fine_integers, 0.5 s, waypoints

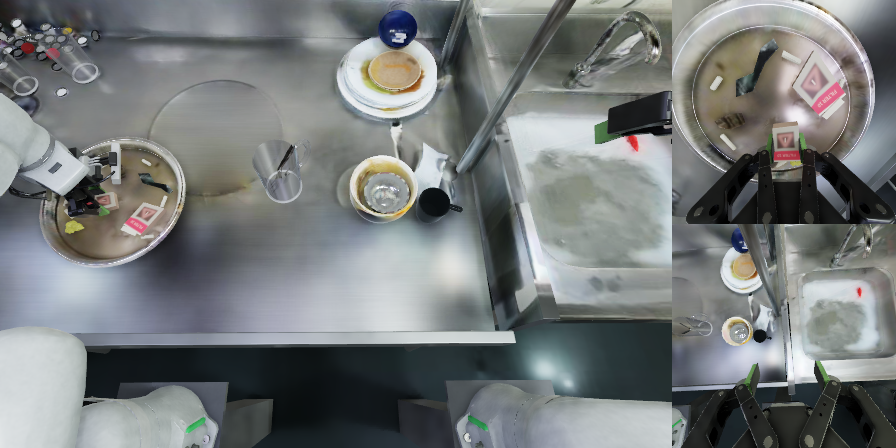R 343 -362 379, 47 1 -89, -2 -100 -2, 88. L 446 525 34, 7 3 -100, -96 -25 -7, 40. Camera 74 3 699, 43 -1 -90, -1 -100 0
34313,-36221,37879,-30374,327,-7497,8751,44601,52493,3359,-24337,18748,-497,3981

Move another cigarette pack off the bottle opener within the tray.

34314,-36223,37881,-30374,327,-7499,8760,46547,52197,729,-24351,18730,-1151,0
